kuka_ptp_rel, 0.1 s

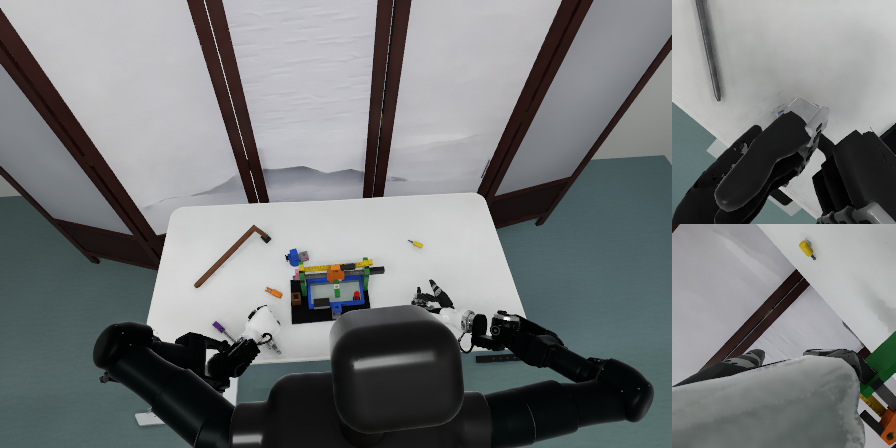R joints 26 -68 32 115 115 -16 -3, 386 -224 157, 99 4 -16, -14 70 -70, 36, tips -18 136 187, -13 184 188, -25 143 149, -46 148 144, -68 151 138. L joints -83 54 45 -124 127 -1 44, 310 248 41, 4 14 -99, 69 -72 -7, 35, tips 44 114 189, 44 187 194, 49 130 148, 69 134 140, 89 138 129. Camera -104 41 1182, 57 -2 -82, -4 -100 -1

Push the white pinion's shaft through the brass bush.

R: GRIP(39.7)
L: PTP_REL {A1 2.31, A2 0.82, A3 -2.99, A4 0.17, A5 1.06, A6 -1.38, A7 -1.01}
L: GRIP(31.6)
